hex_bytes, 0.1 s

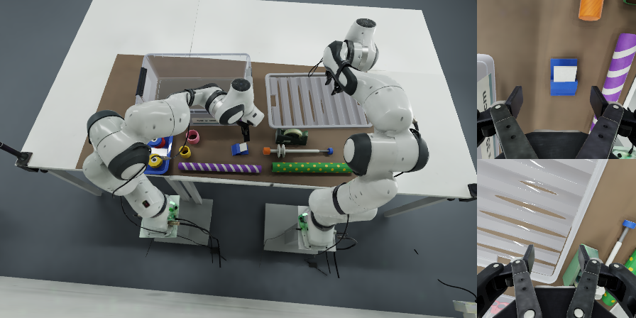R 452 923 764, -1 100 0, 34 0 -94, 59. L 46 1031 576, 8 100 -3, 13 -4 -99, 80. Camera 1171, 1 92 39, 100 -1 0

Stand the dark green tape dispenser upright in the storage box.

8008008008008008005559547E581580C84184115E
